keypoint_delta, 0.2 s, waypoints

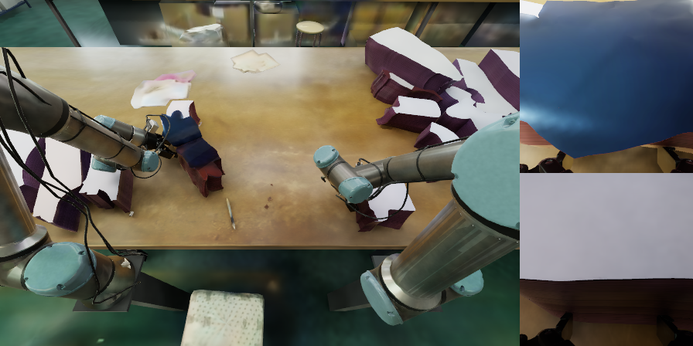R 383 750 410, 58 81 -5, -9 0 -100, 87. L -399 749 672, 50 80 34, 57 0 -82, 88. Camera 762, 0 81 58, 100 0 0

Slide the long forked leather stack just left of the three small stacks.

R504499500499500495500501504 L504500505498501503506499497
